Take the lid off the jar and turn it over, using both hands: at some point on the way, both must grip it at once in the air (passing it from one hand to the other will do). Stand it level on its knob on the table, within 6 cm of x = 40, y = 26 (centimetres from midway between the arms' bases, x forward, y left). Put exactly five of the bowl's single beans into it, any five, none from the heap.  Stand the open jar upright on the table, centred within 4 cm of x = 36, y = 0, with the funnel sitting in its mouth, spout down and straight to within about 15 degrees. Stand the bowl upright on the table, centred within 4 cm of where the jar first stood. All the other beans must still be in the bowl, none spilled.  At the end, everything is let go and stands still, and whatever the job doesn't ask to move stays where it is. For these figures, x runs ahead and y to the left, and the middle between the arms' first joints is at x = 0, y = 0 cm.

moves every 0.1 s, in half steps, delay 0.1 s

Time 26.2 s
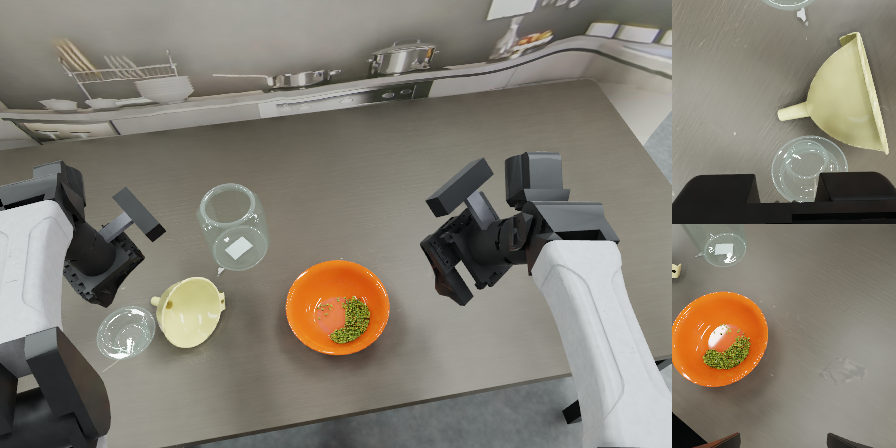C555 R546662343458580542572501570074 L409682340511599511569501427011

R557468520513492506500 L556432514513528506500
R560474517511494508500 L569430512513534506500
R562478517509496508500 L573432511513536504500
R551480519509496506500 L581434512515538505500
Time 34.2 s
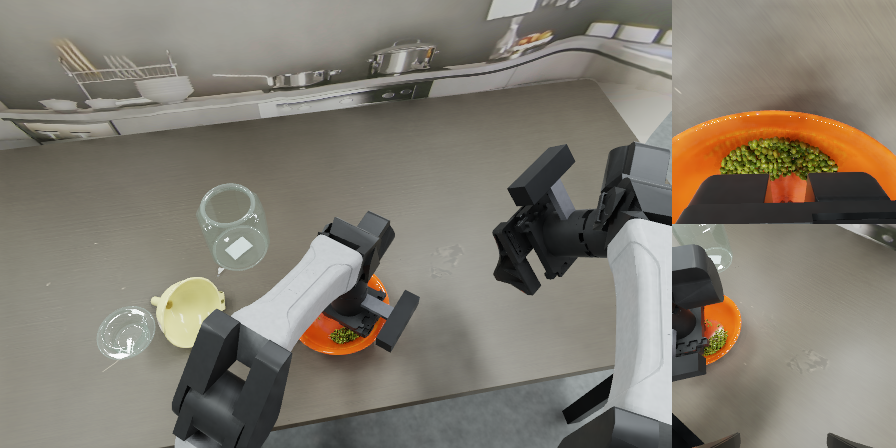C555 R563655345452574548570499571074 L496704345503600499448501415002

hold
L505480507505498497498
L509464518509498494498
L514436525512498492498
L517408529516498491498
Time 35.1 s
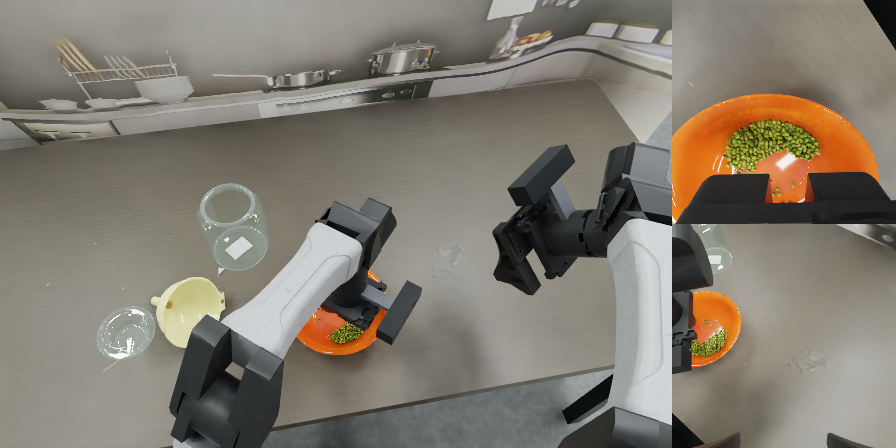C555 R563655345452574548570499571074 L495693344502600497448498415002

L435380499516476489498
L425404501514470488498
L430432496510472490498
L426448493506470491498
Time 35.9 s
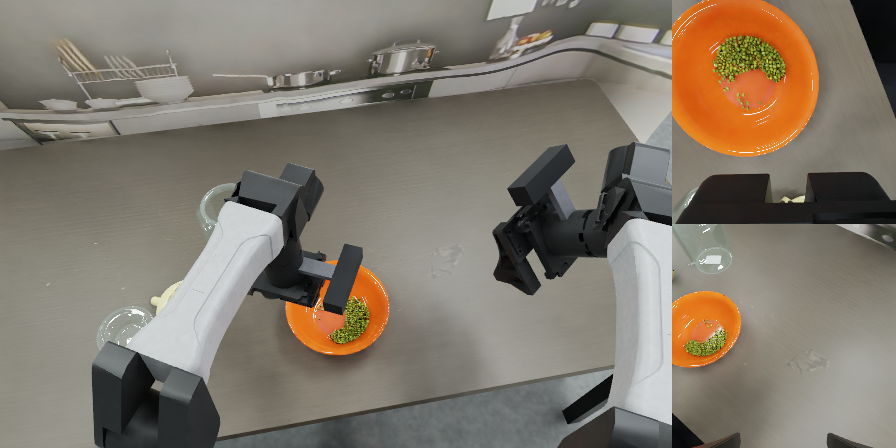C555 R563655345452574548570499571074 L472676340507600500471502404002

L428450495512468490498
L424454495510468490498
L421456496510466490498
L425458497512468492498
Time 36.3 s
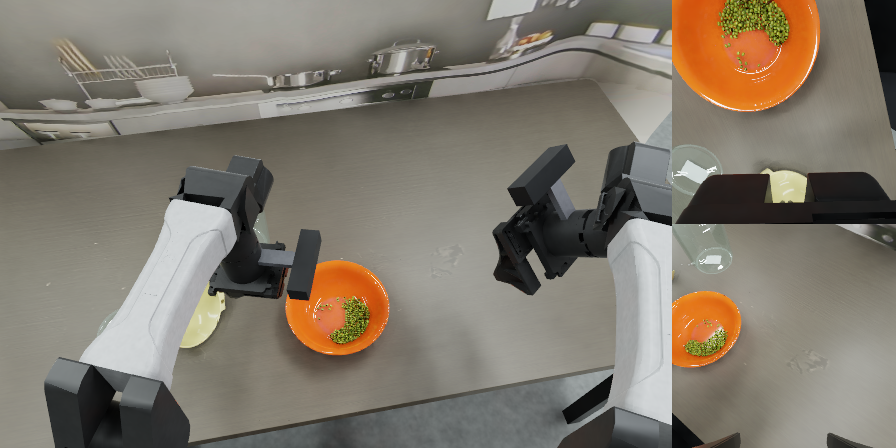C555 R563655345452574548570499571074 L459672339510599501487503401002

L423466497512468492498
L421470496510468492498
L425474501510468492498
L424482503507468493498
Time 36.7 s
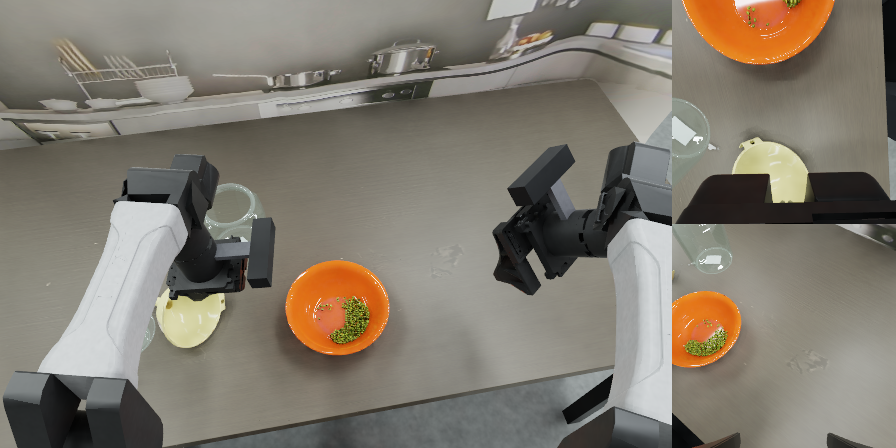C555 R563655345452574548570499571074 L445672337513599502504502400002

L425490499505468493498
L421500498503468492498
L445498500505476495498
L449508503505478495498
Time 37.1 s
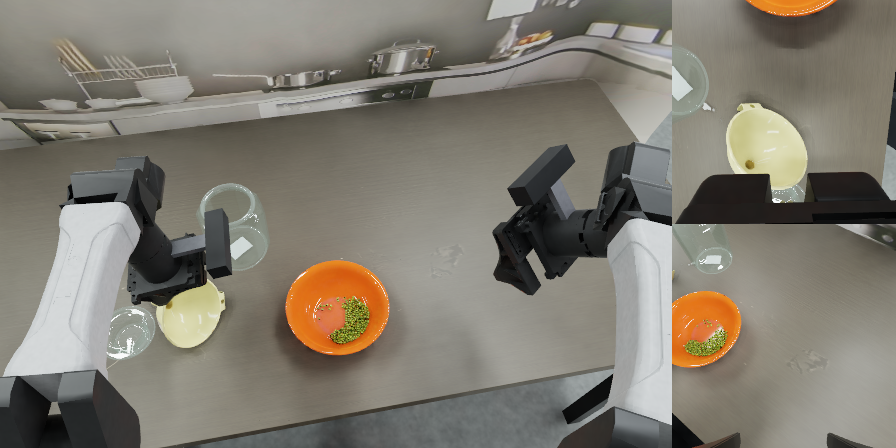C555 R563655345452574548570499571074 L433673335515599503520500402002

L445522502503476494498
L429530500501472492498
L439524501501476494498
L446534507501480496498
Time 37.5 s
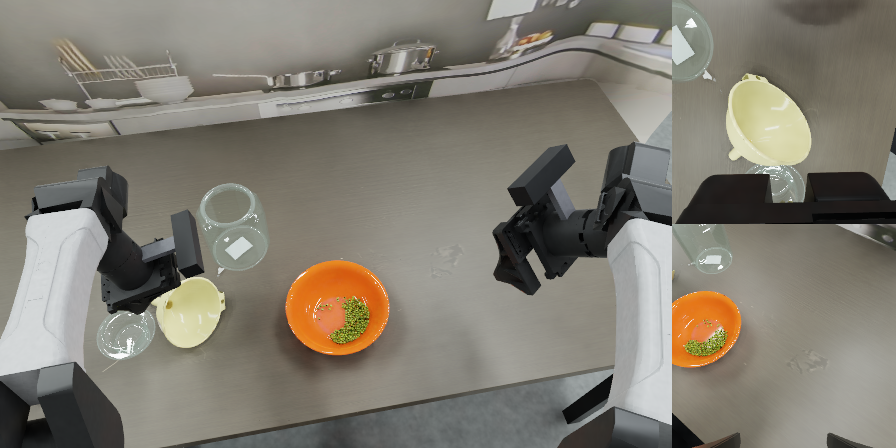C555 R563655345452574548570499571074 L423676333518598505532499405002

L456542510503484496498
L454544508503484496498
L462532506503486496498
L472528509504490499498
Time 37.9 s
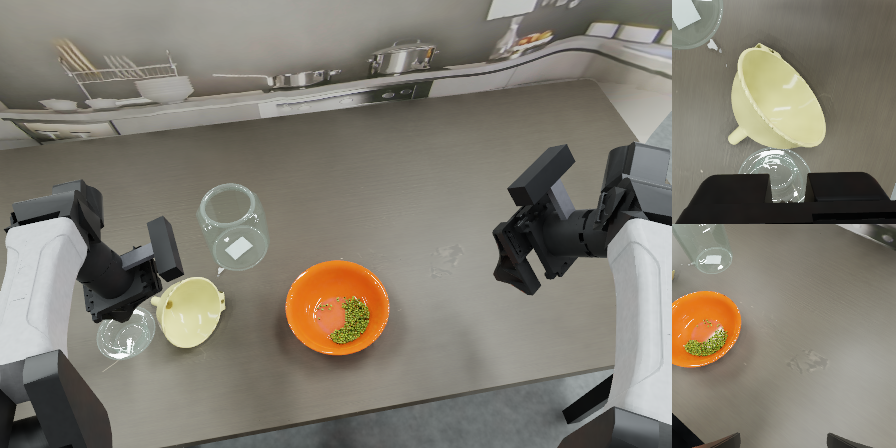C555 R563655345452574548570499571074 L416683333519598507539499408002

L481526513504494499498
L484526511
L482524511
L482520511
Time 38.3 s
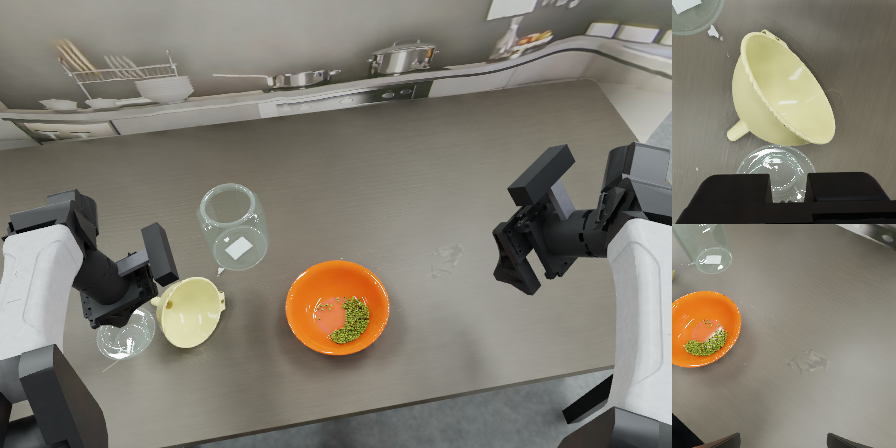C555 R563655345452574548570499571074 L414687333519598508541499409002

L484518511
L486518512
L486520512
L486520510
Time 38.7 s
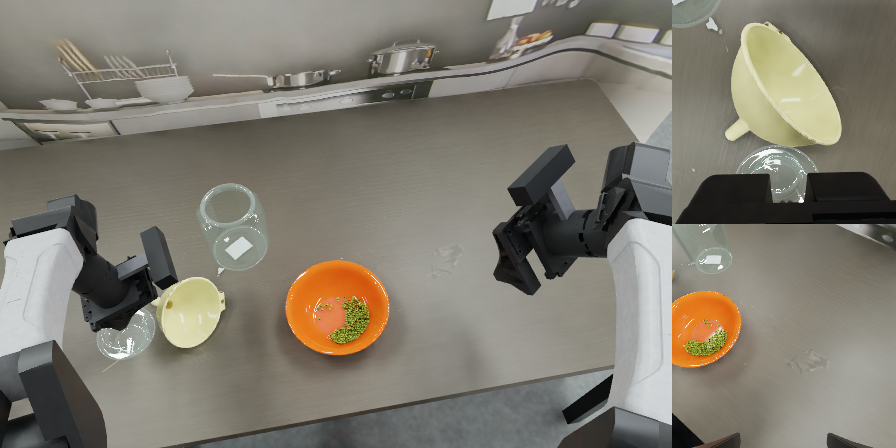C555 R563655345452574548570499571074 L414690333520598508542499409002

L486514512
L486508512
L487504514
L487504514
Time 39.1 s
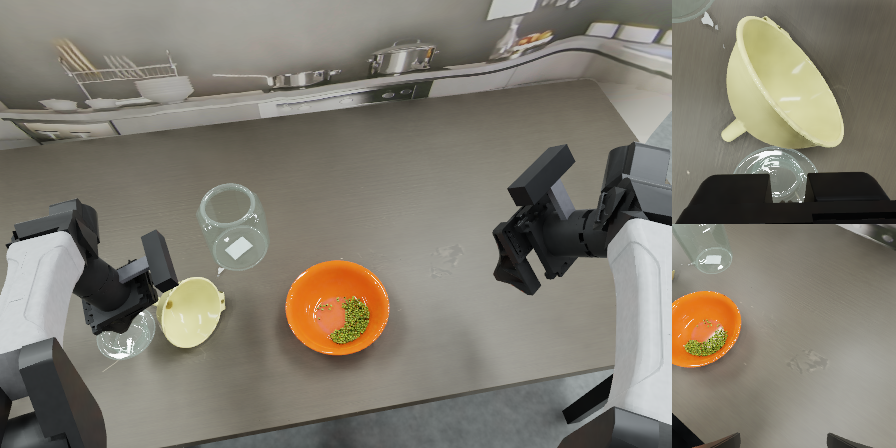C555 R563655345452574548570499571074 L413691332520598507542498409002

L487504514
L488504512
L490500510
L492496511
L496494511
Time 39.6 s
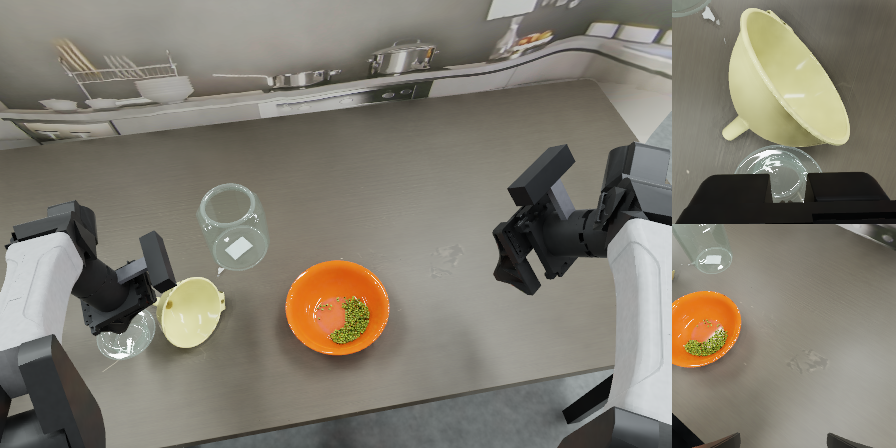C555 R563655345452574548570499571074 L412693333520598507543498410002

L496492511
L496492509
L497494506
hold
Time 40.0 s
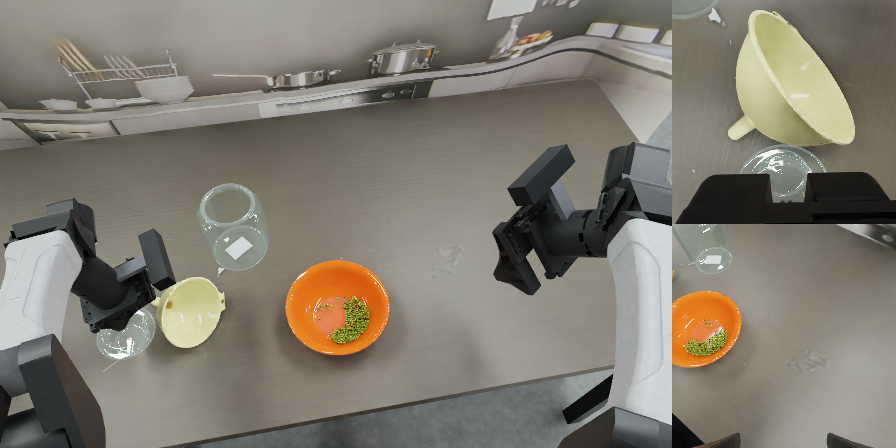C555 R563655345452574548570499571074 L412692334520598508542499409002

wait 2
L500502500500486502498
L500506500500474502498
L503512496498460502498
L506516489492452501498
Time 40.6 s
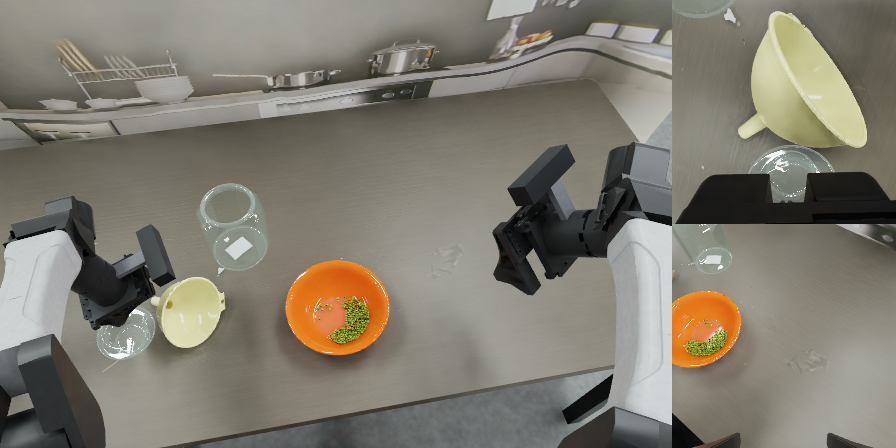C555 R563655345452574548570499571074 L411692336518598513547503412002

L508522479487446502498
L510526477486444502498
L510530475486444502498
L511534473484444501498
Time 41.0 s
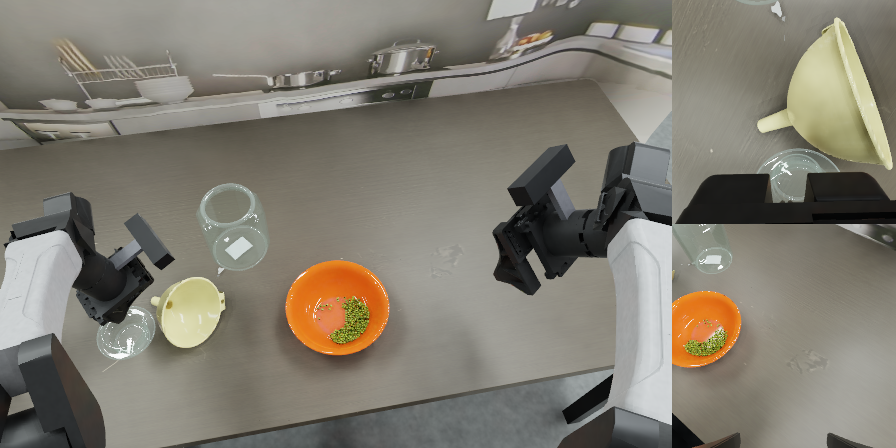C555 R563655345452574548570499571074 L410692337514597517567503426002

L511534473484444501498
L512532476486446502498
L514530476486452502498
L514526476487460502498
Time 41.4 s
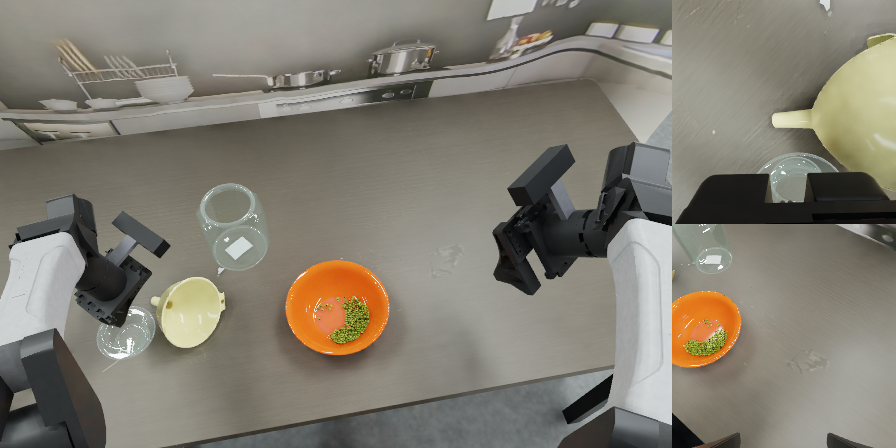C555 R563655345452574548570499571074 L410695337509598518584502446002

L516524478488472500498
L516520478488484500498
L514518480490490500498
L513516482490494500498
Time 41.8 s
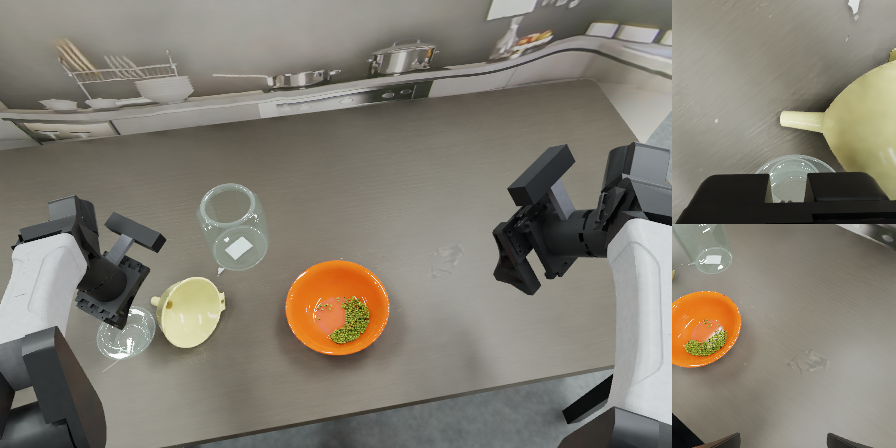C555 R563655345452574548570499571074 L410696336507598517590501457002

L513516482490496500498
L513516482492498501498
L511514484492498501498
L506508489
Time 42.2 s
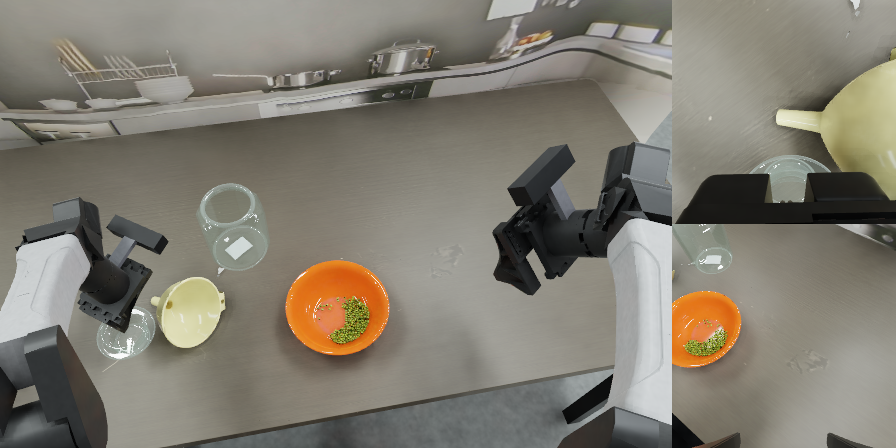C555 R563655345452574548570499571074 L411698335507599515591500458002

hold
hold
hold
hold
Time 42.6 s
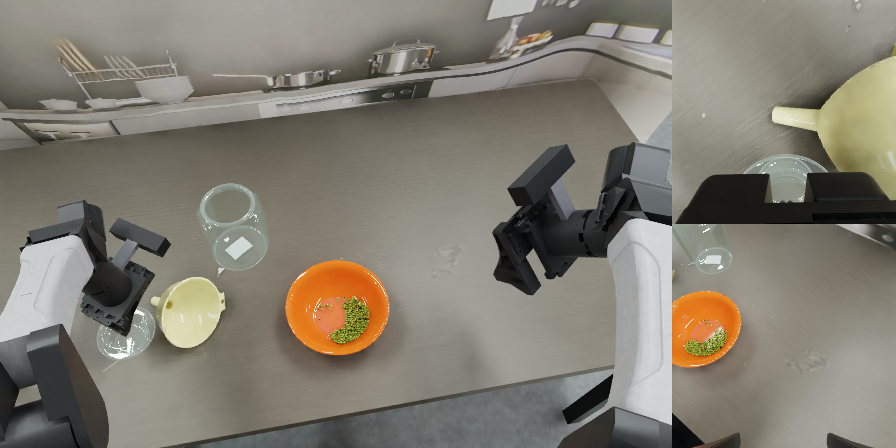C555 R563655345452574548570499571074 L412698334507599514591500459002

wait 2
L502500500500502500514
L502500500500502500510
L502500500500500500508
L500498500500500500495
hold
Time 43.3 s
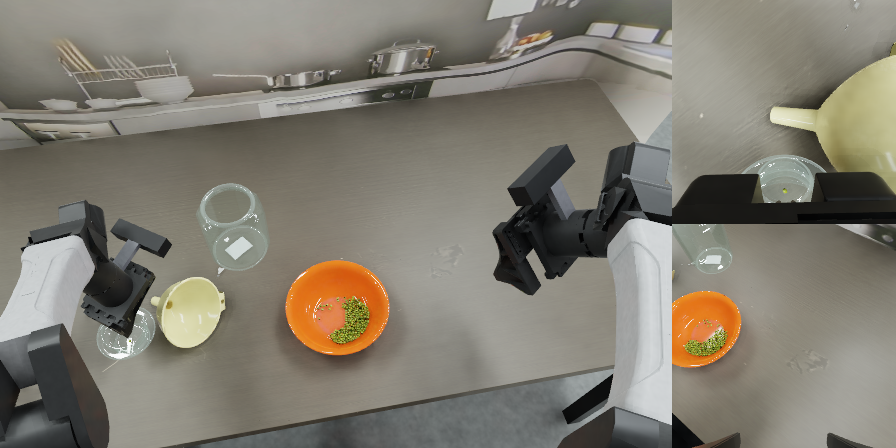C555 R563655345452574548570499571074 L412698334507599513591500459010

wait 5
L496480511506500503500
L492462523511500504500
L490434531515500505500
L489408539519502505500
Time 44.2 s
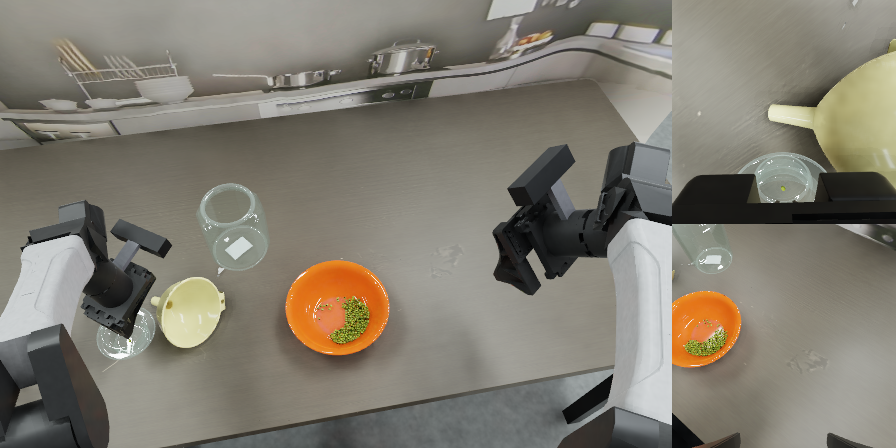C555 R563655345452574548570499571074 L412697333507599513591499459011

L497386540519504507500
L506372538521506506500
L531378530517512505500
L553390520512516502500
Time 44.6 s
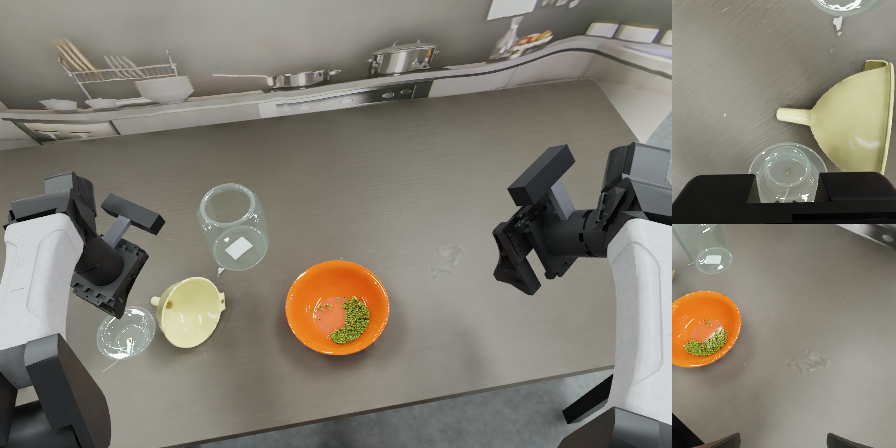C555 R563655345452574548570499571074 L413684337506599515590501457011

L573416513508520501500
L579436514506522499500
L572452509504520499500
L573462515506518499500
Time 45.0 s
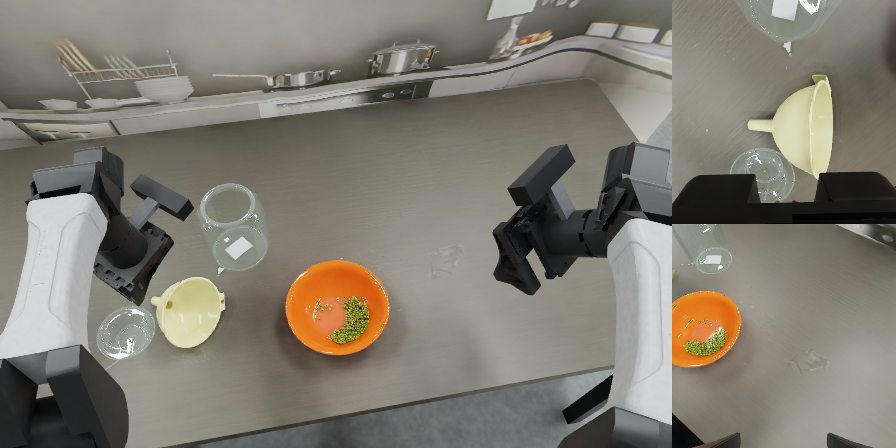C555 R563655345452574548570499571074 L425674337508599511585499447011

L576474519508516499500
L580482520506516499500
L582488521507514497500
L581492526507512497500
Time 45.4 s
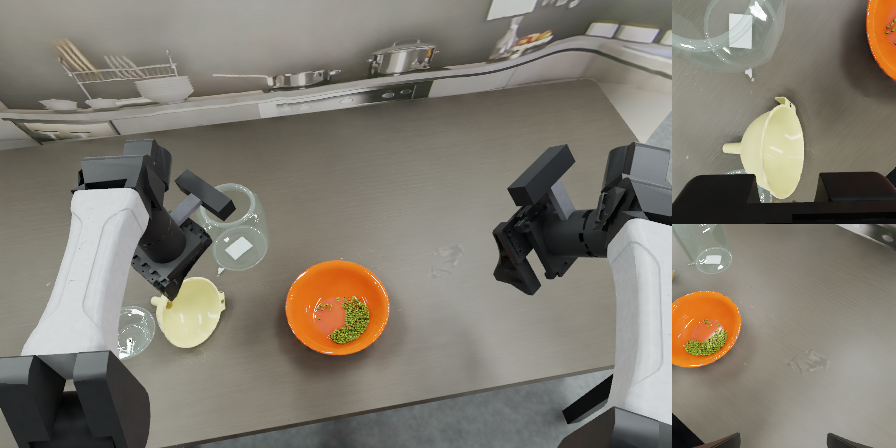C555 R563655345452574548570499571074 L438672338510599510578498437011

L582500529505512497500
L555500524504506499500
L555506524504506499500
L562508529505506497500
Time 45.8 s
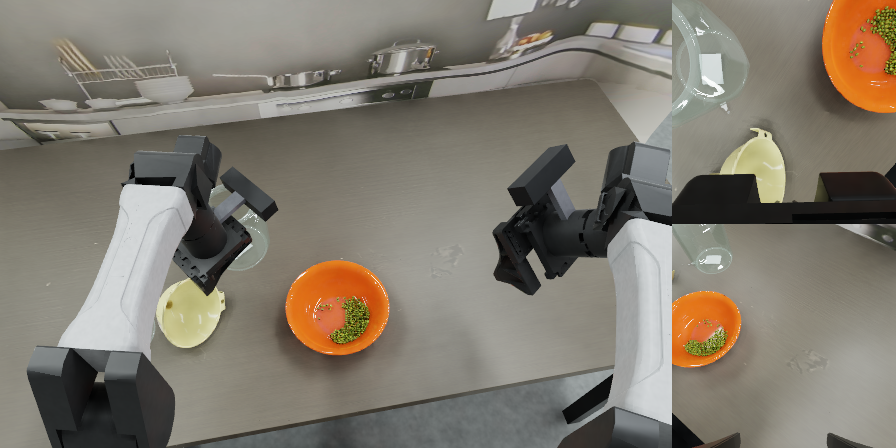C555 R563655345452574548570499571074 L451673341511599509572498431011

L573510535507508497500
L560508529507508497500
L562506527507508497500
L567504532509508497500
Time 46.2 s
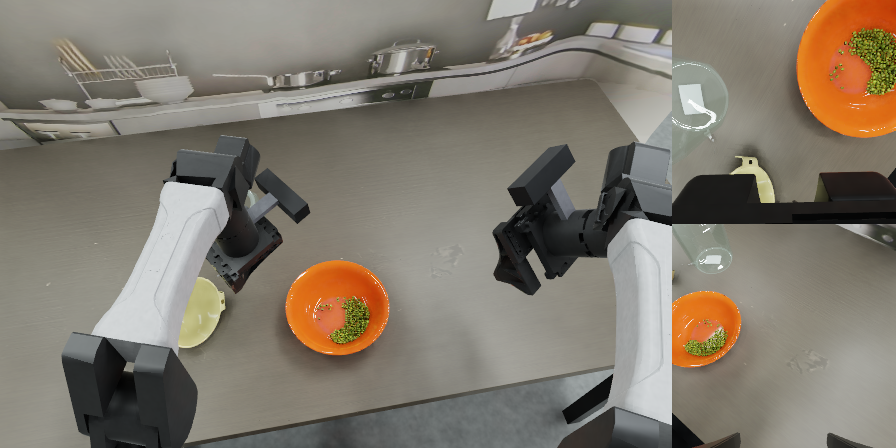C555 R563655345452574548570499571074 L461675343512599509567498426011

L577506538509508495500
L564508528507506497500
L566510520505508497500
L570510518505508497500
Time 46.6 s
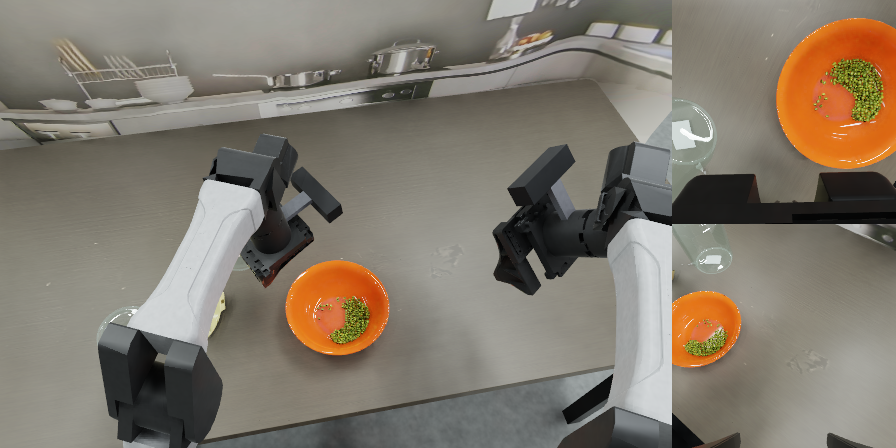C555 R563655345452574548570499571074 L472677347513599510563499422011

L580512518505510497500
L567510512505508497500
L565516510503508496500
L562518515505506497500
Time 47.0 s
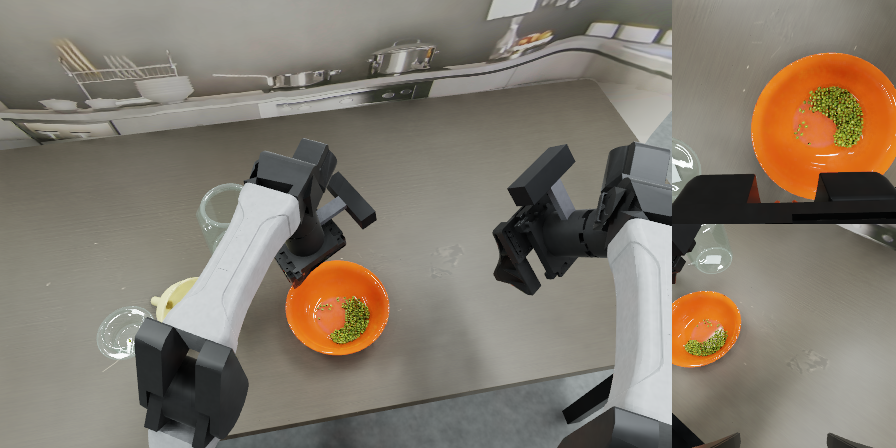C555 R563655345452574548570499571074 L484680348515598510557500418011

L560522519505506497500
L551520513505506497500
L538522513502502498500
L526520515
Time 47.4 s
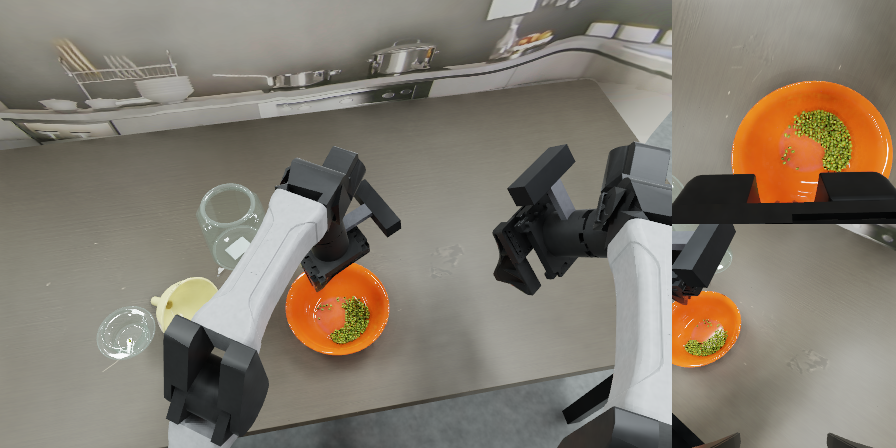C555 R563655345452574548570499571074 L493683348516598509553500415011

L518524513502498498500
L516522513500500500500
L513518508
L511522506
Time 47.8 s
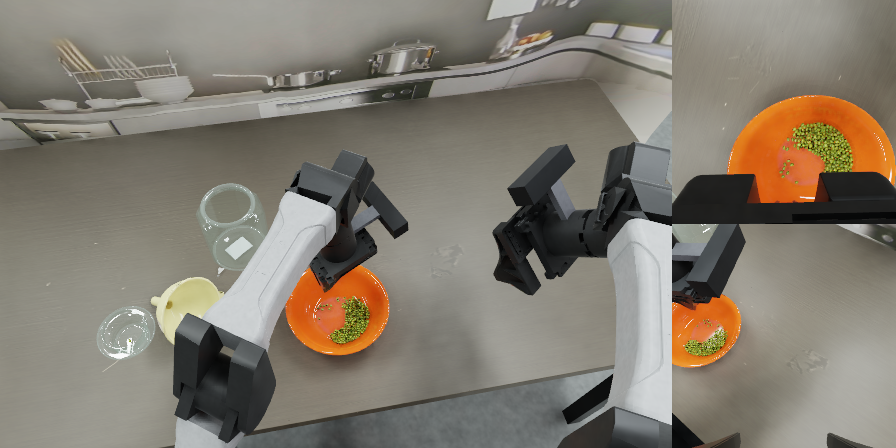C555 R563655345452574548570499571074 L495686349516598509553499415011

L511518508
L509516508
L508522503
L504518501
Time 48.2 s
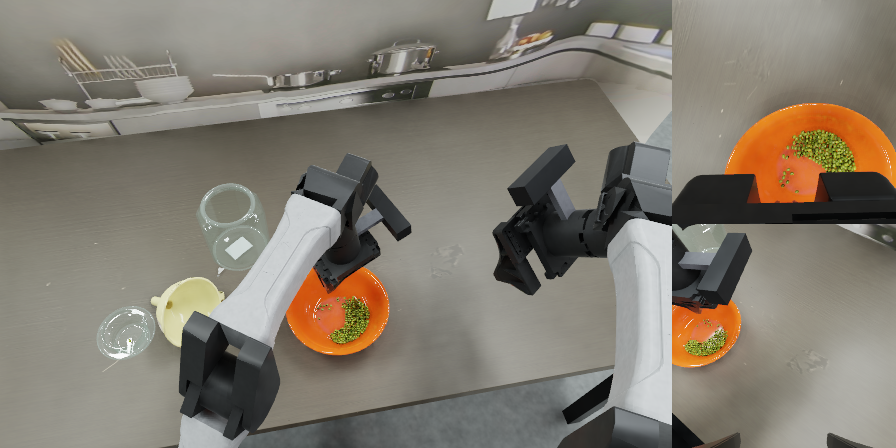C555 R563655345452574548570499571074 L496689350516598509553499415011

L504508501
L503502505
L503502505
L503502505
L503502505
L503502505
L504502503
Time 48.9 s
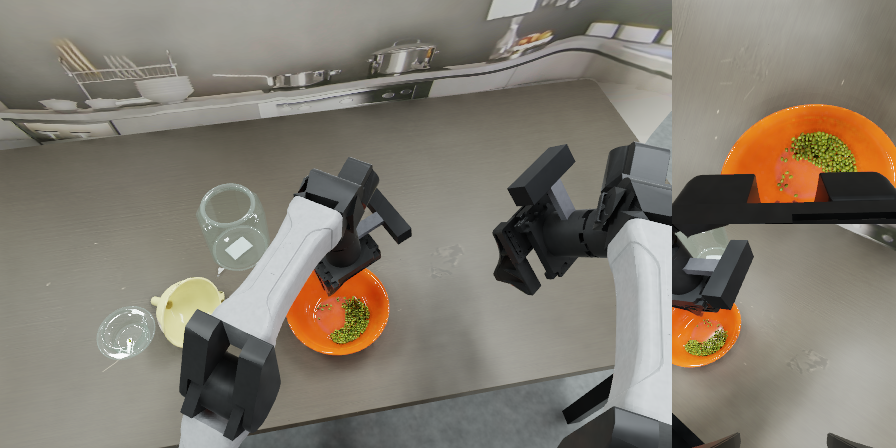C555 R563655345452574548570499571074 L497690350515598509553499415011

hold
hold
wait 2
L502516500500502502500
L506528501497504506500
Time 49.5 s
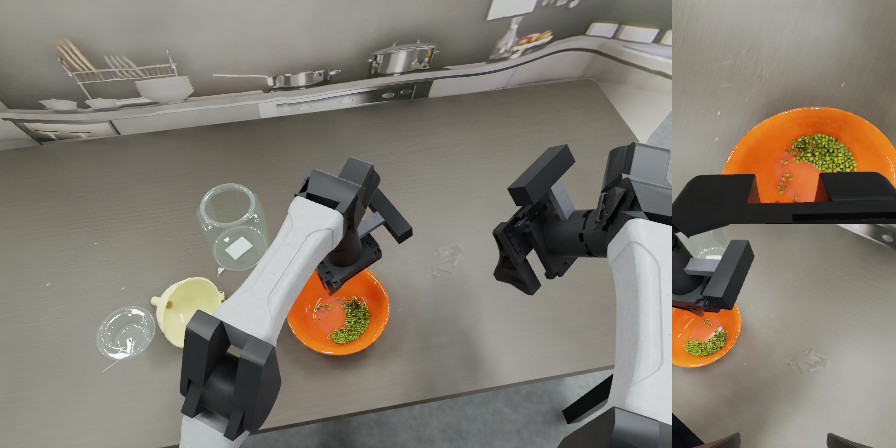C555 R563655345452574548570499571074 L497690351516598510553500415011

L503542494492506509500
L501546494492506511500
L498536498494506509500
L498522500499506508500
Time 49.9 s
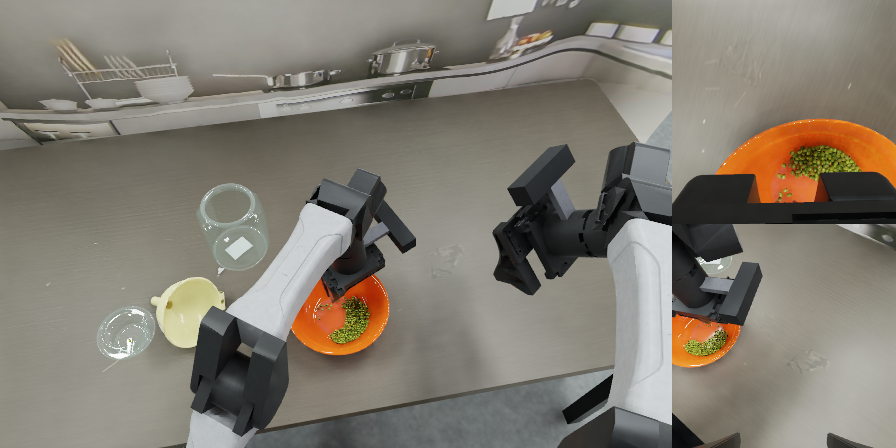C555 R563655345452574548570499571074 L498698350512599506552499414011

L499512504499506504500
L499508504501506504500
L499510504499506504500
L497512504499506504500
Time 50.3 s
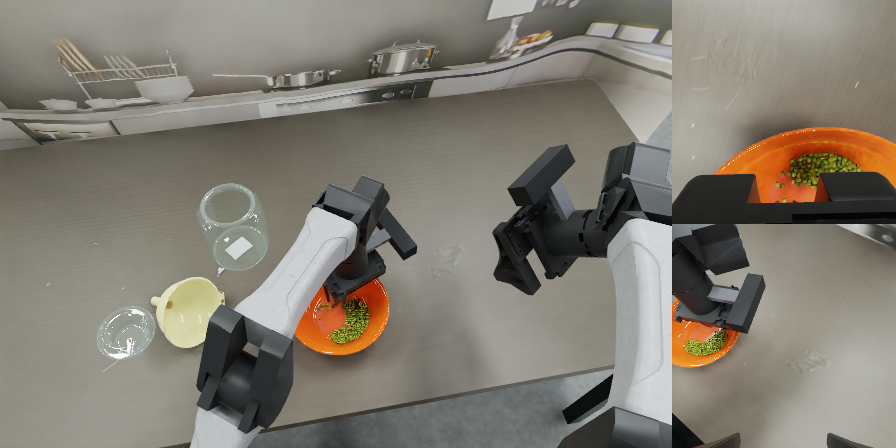C555 R563655345452574548570499571074 L498701350509599504551499414011

L499514504499506504500
L499508504499506504500
L499504504500506502500
L498502502500506502500
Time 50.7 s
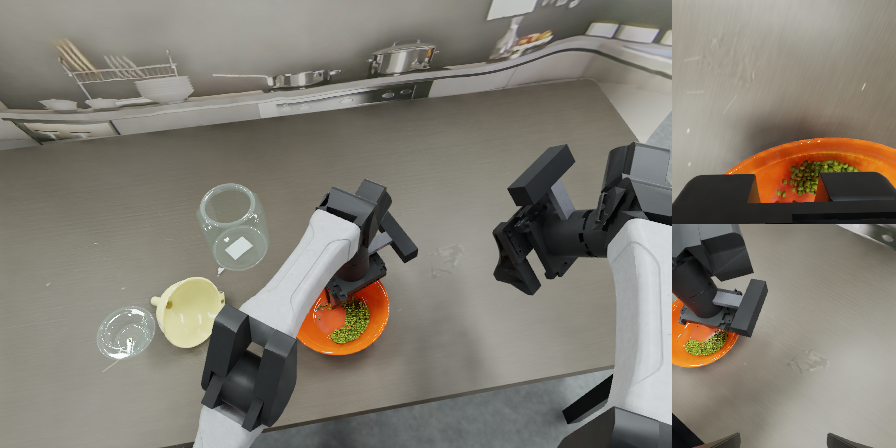C555 R563655345452574548570499571074 L498703350507600504551500414011

hold
hold
hold
L498498500500504500489
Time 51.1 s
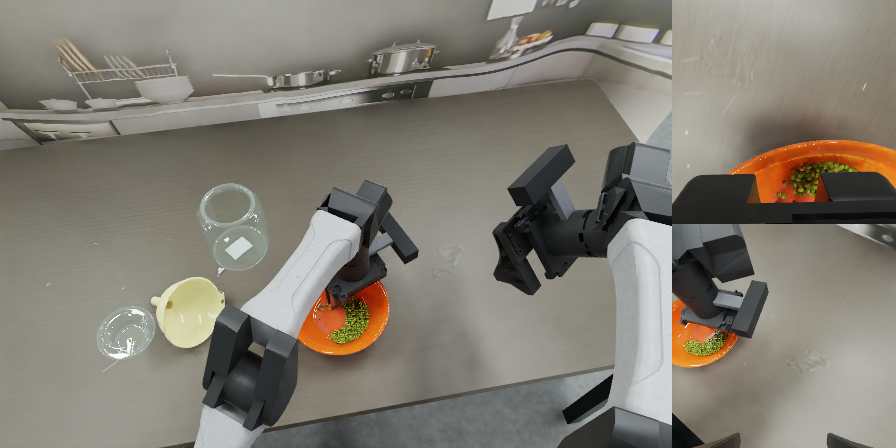C555 R563655345452574548570499571074 L498704350507600504550500413011

L498498500500504500489
hold
hold
hold
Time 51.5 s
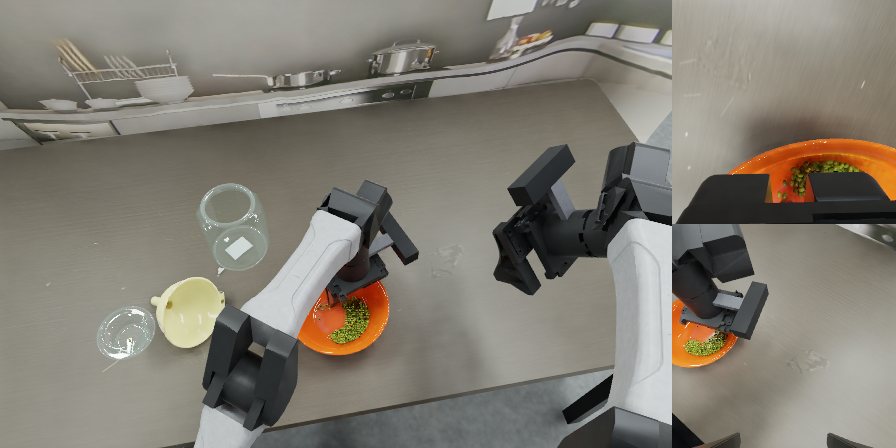C555 R563655345452574548570499571074 L498704350507600504548500412002

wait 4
L495482493500498498498
L492464486502498498498
L500438500511498494498
L510410524525498486498
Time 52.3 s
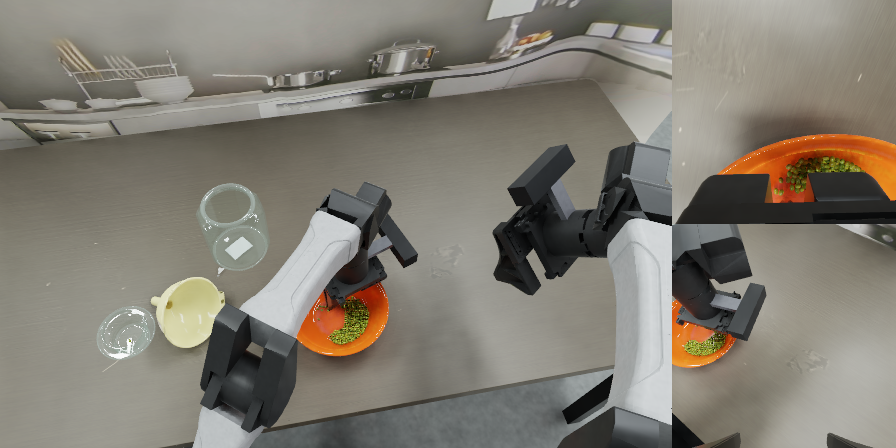C555 R563655345452574548570499571074 L497703349506600502548499412002

L506376525529496485498
L495350515529496485498
L468352494522492488498
L449364487518488491498
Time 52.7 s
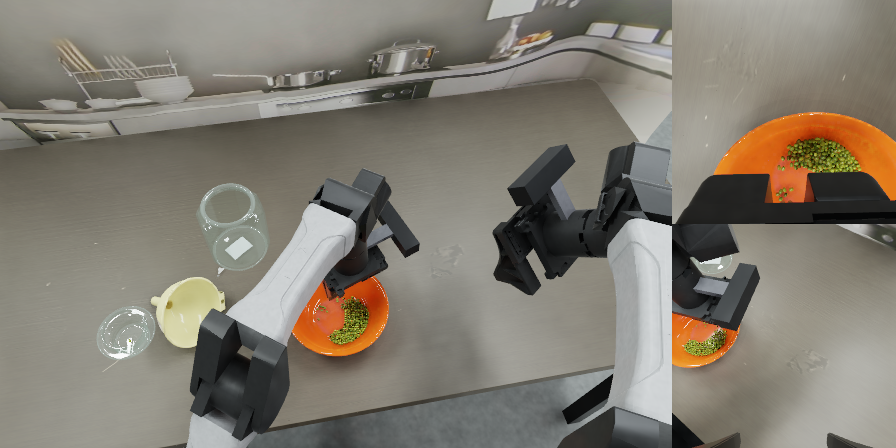C555 R563655345452574548570499571074 L497692349510599509548503412002

L424390482509482494498
L411420484505478497498
L421448488502480498498
L424456482500482498498
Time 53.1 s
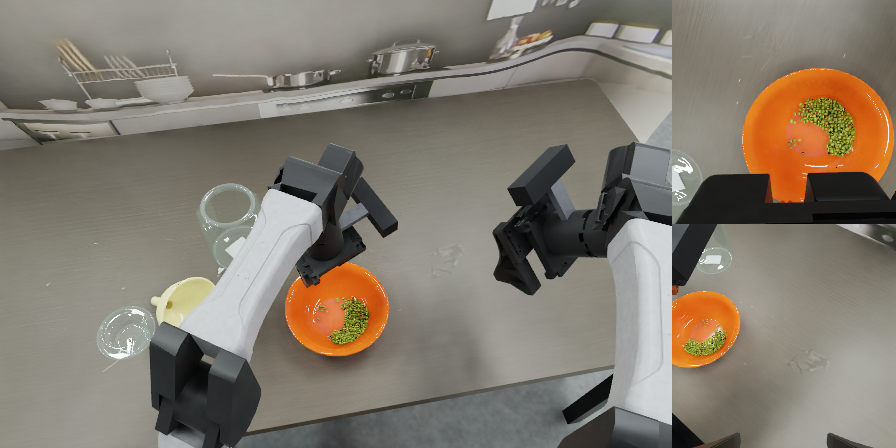C555 R563655345452574548570499571074 L487678347510599513554505416002

L423452478500480498498
L419446478503480496498
L416442483507478495498
L413444485509478495498
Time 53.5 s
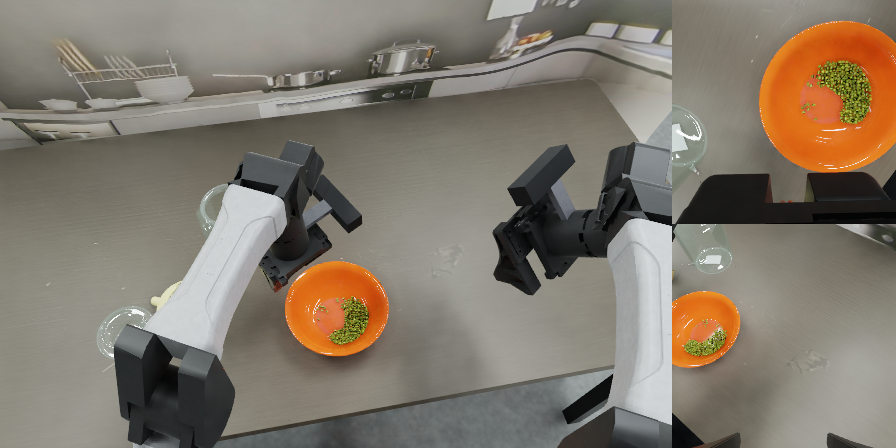C555 R563655345452574548570499571074 L474676344508599510562503422002

L421448486509480495498
L419456488507480495498
L417460487507480495498
L419464486505482497498
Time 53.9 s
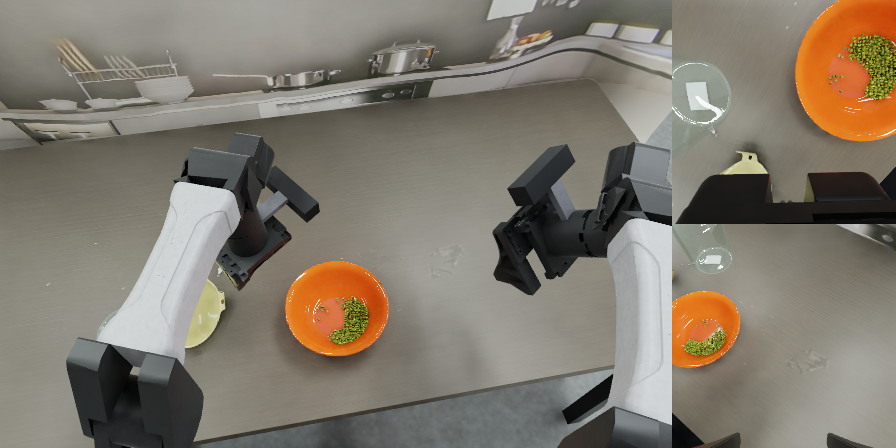C555 R563655345452574548570499571074 L461672342507599511571503430002

L420468484505482497498
L420472482503484496498
L422476482503484494498
L421484478503484494498
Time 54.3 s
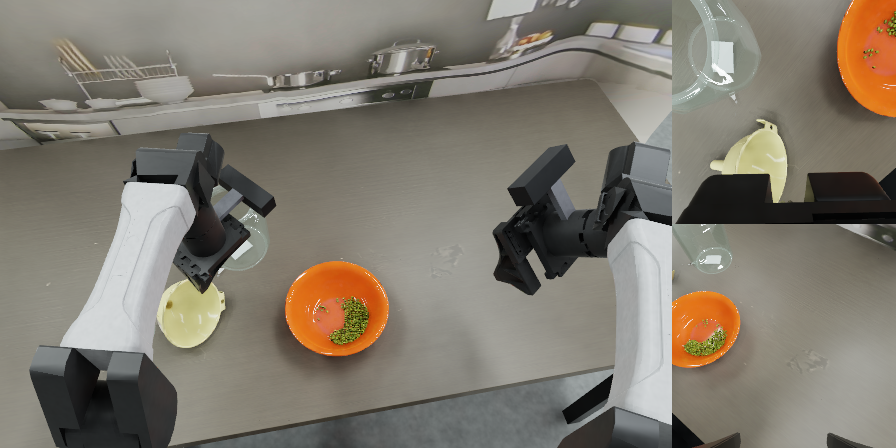C555 R563655345452574548570499571074 L447672340505599509578502438002

L422490472501484494498
L424496472501484494498
L446488484505488497498
L449496489509488497498
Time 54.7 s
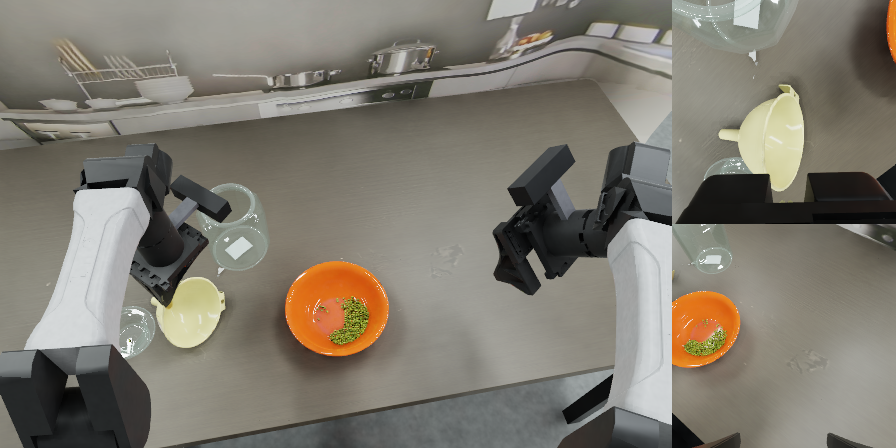C555 R563655345452574548570499571074 L434674335506600504584497446002

L445504492511488496498
L429514486509486495498
L439504487509488497498
L446508495513490498498
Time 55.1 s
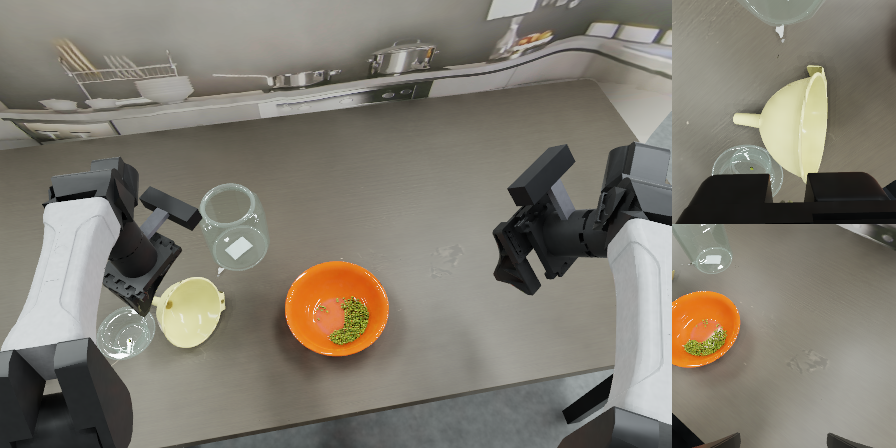C555 R563655345452574548570499571074 L424680333507600505588496453002

L453512504514492498498
L455514502514492498498
L464504500512494500498
L476504500510496500498
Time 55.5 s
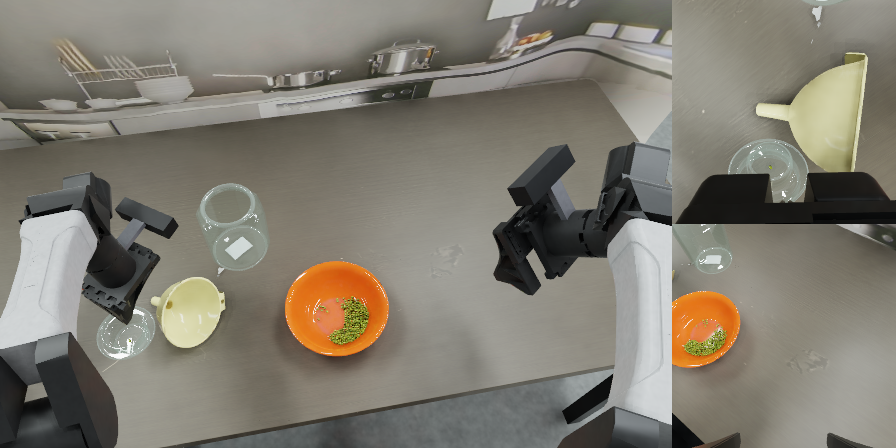C555 R563655345452574548570499571074 L416686333506599508590498457002

L485502503510498500498
L486502502510498500498
L486500502508498499498
L487496502508498499498
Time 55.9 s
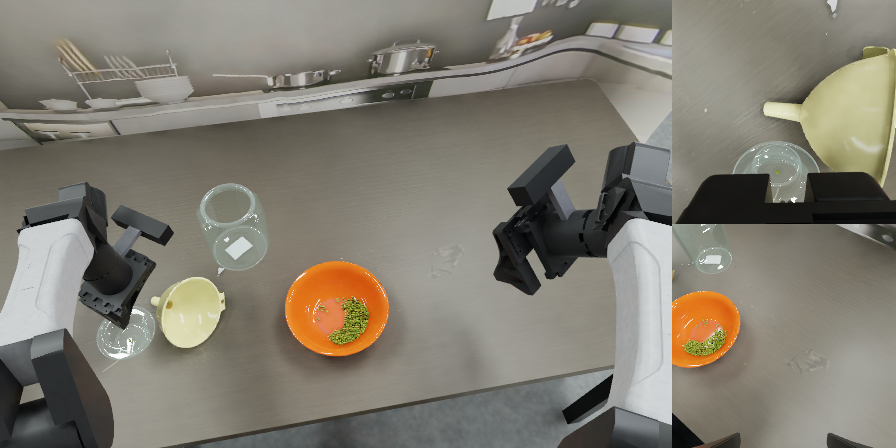C555 R563655345452574548570499571074 L414690333506599509591498458002

L489494504508498499498
L489498502508498499498
L489500502508498499498
L490500500506498499498
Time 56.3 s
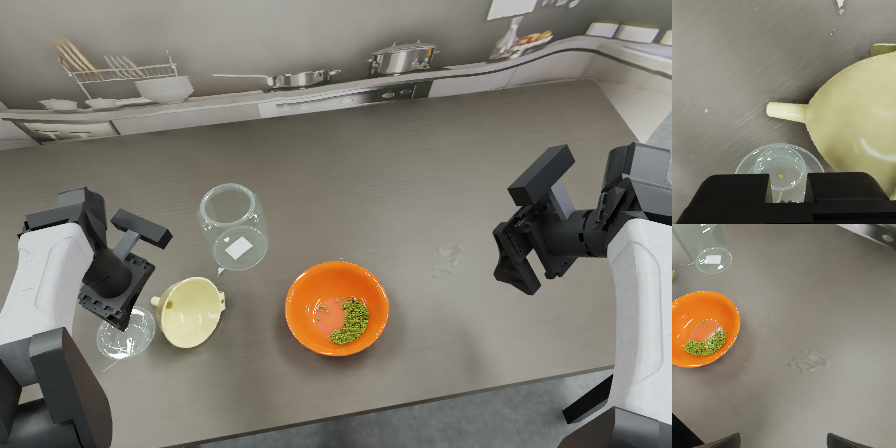C555 R563655345452574548570499571074 L413692333506599510591499458002

L491494503506498499498
L491490503506498499498
L493488503506498499498
L493488503506498499498
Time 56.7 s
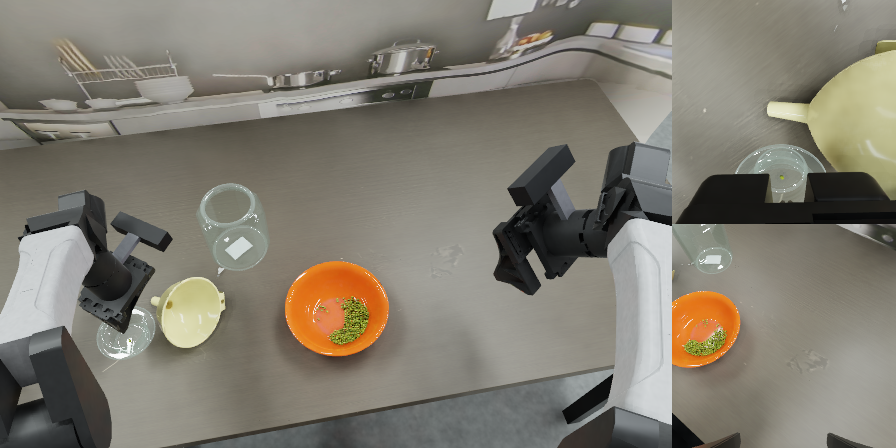C555 R563655345452574548570499571074 L412693333506599510591499458002

L493488503506498499498
L493488503506498499498
L493488503506498499498
L498488502
L500488502
L500488502
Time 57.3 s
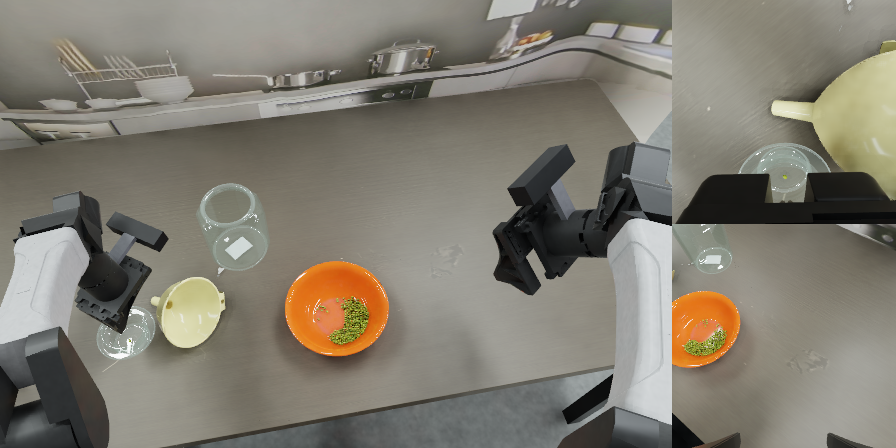C555 R563655345452574548570499571074 L412693333506599512591499458002

L500492502
L500496502
hold
hold
